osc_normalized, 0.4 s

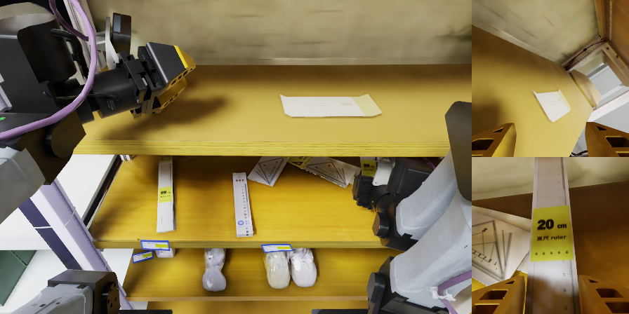R 305 -313 46, 89 -18 -43, -20 -98 0, 34. L 247 89 350, 60 -80 -1, -50 -39 77, 45. Camera -155 6 526, 76 1 -65, 0 -100 -1

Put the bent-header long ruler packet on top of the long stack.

[-0.031, -0.011, 0.039, -0.007, -0.045, 0.028, 0.58, 0.000, 0.000, 0.000, 0.000, 0.000, 0.000, 0.02]
